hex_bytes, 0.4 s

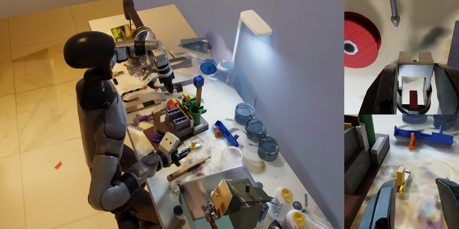R 46 945 694, 70 29 65, 69 -3 -73, 33. L -8 983 1019, 20 98 4, -30 2 95, 28. Camera 1028, 0 75 67, 100 0 0

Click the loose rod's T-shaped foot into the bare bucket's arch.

73E7859276936D48CF973800800800800800800FFF
